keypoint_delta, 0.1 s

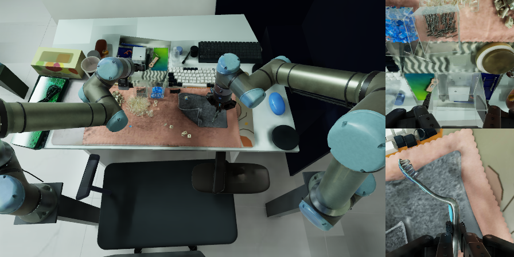R 121 965 534, 0 100 0, 93 0 -37, 11. L -266 905 719, 4 77 64, -100 0 6, 64. Camera 1031, 0 91 41, 100 0 0

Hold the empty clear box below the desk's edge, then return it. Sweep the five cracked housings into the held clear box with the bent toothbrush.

R500500500510500496490500504 L500500500520500499479500501
